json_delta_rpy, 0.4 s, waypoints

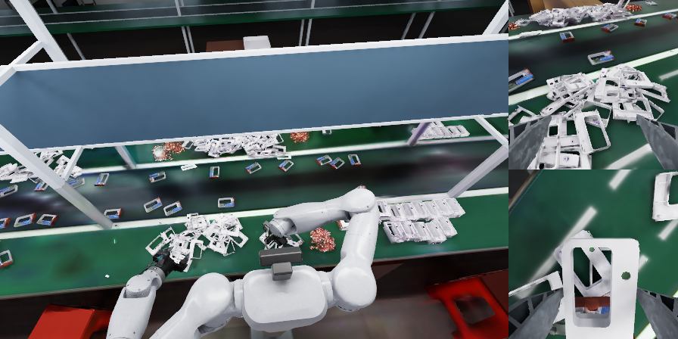R 323 -30 98, 17 13 -98, 74 64 22, 64. L 258 397 195, 76 -33 -57, -40 -92 0, 83. Camera -124 74 1224, 62 -4 -78, -9 -100 -2

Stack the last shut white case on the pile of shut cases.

{"right": {"position": {"x": 40.3, "y": -9.2, "z": 2.2}, "rotation": {"roll": -2.8, "pitch": -10.2, "yaw": 18.8}, "grip": 0.61}}
